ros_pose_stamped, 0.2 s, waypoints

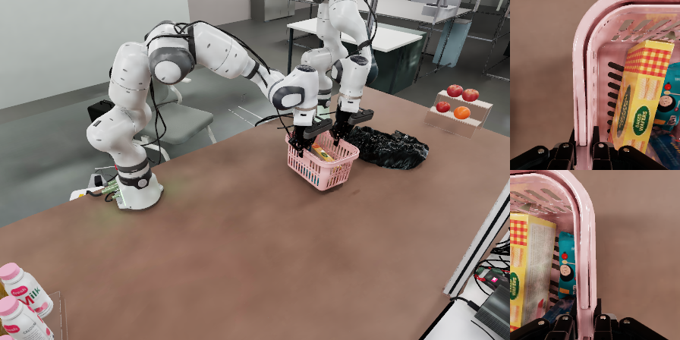R 333 42 159, 0 8 -100, -12 -99 -8, 17. L 362 226 149, -2 -8 -100, -12 -99 8, 16. Camera 1045 -793 886, -62 51 -60, 64 77 0
right_pose: {position: {x: 0.3329, y: 0.0416, z: 0.1587}, orientation: {x: -0.997, y: 0.059, z: 0.001, w: 0.042}}
right_gripper: {position: 0.0172}
left_pose: {position: {x: 0.3621, y: 0.2263, z: 0.1489}, orientation: {x: 0.997, y: -0.060, z: -0.007, w: 0.042}}
left_gripper: {position: 0.0165}

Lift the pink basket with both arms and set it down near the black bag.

right_pose: {position: {x: 0.3328, y: 0.0413, z: 0.1231}, orientation: {x: -0.997, y: 0.072, z: 0.000, w: 0.038}}
right_gripper: {position: 0.0001}
left_pose: {position: {x: 0.3646, y: 0.2256, z: 0.1259}, orientation: {x: 0.997, y: -0.073, z: -0.005, w: 0.036}}
left_gripper: {position: 0.0001}
